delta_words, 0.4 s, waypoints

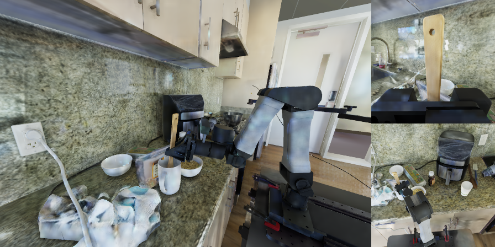R -59 230 441, -99 -15 7, 8 -6 100, 18. Camera 392, 1 26 97, 100 -2 0

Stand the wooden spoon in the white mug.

R left 1 down 8 away 2 tipnear 1 tipleft 1 close 18
